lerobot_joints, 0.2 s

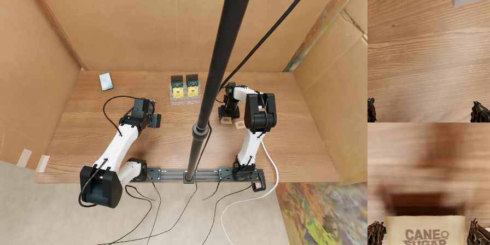R joints 3 113 73 -52 2 5, 341 -235 28, -4 -4 -100, -4 -100 4, 64. L joints -11 57 40 -37 -1 -1, 266 203 152, 57 -10 -82, -18 -98 0, 76. Camera -170 41 899, 48 -1 -88, -1 -100 1
{"right_j1.pos": 2.9, "right_j2.pos": 113.3, "right_j3.pos": 72.6, "right_j4.pos": -51.8, "right_j5.pos": 1.9, "right_j6.pos": 5.2, "right_grip.pos": 75, "left_j1.pos": -10.9, "left_j2.pos": 57.3, "left_j3.pos": 39.6, "left_j4.pos": -37.0, "left_j5.pos": -1.1, "left_j6.pos": -0.6, "left_grip.pos": 89}

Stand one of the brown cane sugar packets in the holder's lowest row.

{"right_j1.pos": 2.9, "right_j2.pos": 111.5, "right_j3.pos": 74.3, "right_j4.pos": -52.8, "right_j5.pos": 1.6, "right_j6.pos": 4.7, "right_grip.pos": 71, "left_j1.pos": -10.9, "left_j2.pos": 57.3, "left_j3.pos": 39.6, "left_j4.pos": -37.0, "left_j5.pos": -1.1, "left_j6.pos": -0.6, "left_grip.pos": 89}
